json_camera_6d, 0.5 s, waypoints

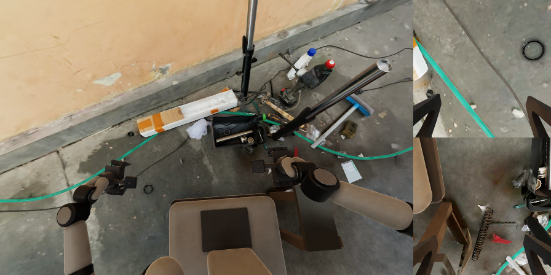R 257 118 637, -3 27 96, -4 -96 27, 89. L -349 164 722, 22 3 98, -8 100 -1, 89. Camera 946, 4 -29 -96
{"right": {"position": [0.257, 0.118, 0.637], "rotation": [-0.999, 0.035, -0.042, -0.045, -0.961, 0.272], "gripper": 0.089}, "left": {"position": [-0.349, 0.164, 0.722], "rotation": [0.972, 0.078, -0.221, -0.083, 0.997, -0.010], "gripper": 0.089}}

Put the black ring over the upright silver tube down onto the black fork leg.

{"right": {"position": [0.257, 0.118, 0.637], "rotation": [-0.999, 0.035, -0.042, -0.045, -0.961, 0.272], "gripper": 0.089}, "left": {"position": [-0.309, 0.256, 0.822], "rotation": [0.951, -0.144, -0.275, 0.064, 0.958, -0.281], "gripper": 0.089}}
